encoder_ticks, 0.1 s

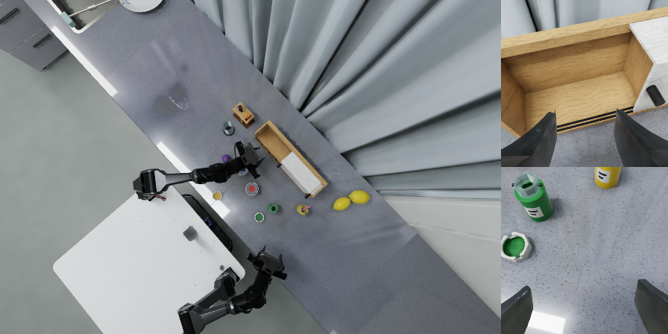R joints -22 59 -50 33 57 -49, 261 -298 140, 63 22 -74, 33 -95 0, 69. L joints -33 110 -96 34 32 -44, 499 46 134, 81 -17 -57, -22 -98 -2, 43. Camera 358 -55 1299, 6 7 -100, 75 -66 0
1799,2722,1476,2421,2692,1490,69,1674,3297,954,2434,2415,1548,43

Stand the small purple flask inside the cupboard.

1799,2722,1476,2421,2692,1490,70,1714,3224,1112,2436,2289,1574,48
